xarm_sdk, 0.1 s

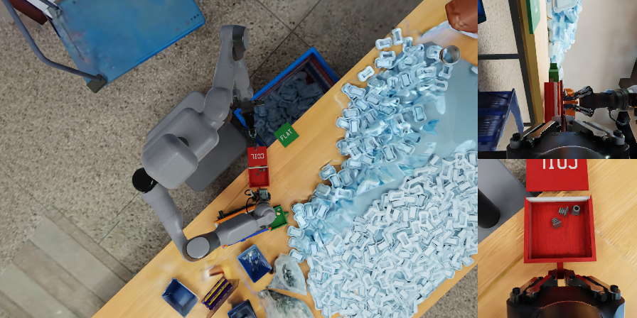R 402 96 24, -20 17 -97, 64 77 0, 9. L 233 227 34, 85 -52 0, 0 0 100, 4. Camera 153 167 2011, 3 -2 -100, 69 72 1
right.set_servo_cartesian([402.2, 96.0, 23.6, -179.9, -15.2, 140.1])
right.set_gripper_position(87)
left.set_servo_cartesian([233.4, 226.7, 33.8, 90.0, 0.1, 58.4])
left.set_gripper_position(38)

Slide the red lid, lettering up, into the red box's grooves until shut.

right.set_servo_cartesian([402.1, 95.9, 23.7, -179.9, -15.1, 140.1])
right.set_gripper_position(0)
left.set_servo_cartesian([240.3, 222.6, 33.8, 89.9, 0.2, 58.4])
left.set_gripper_position(0)
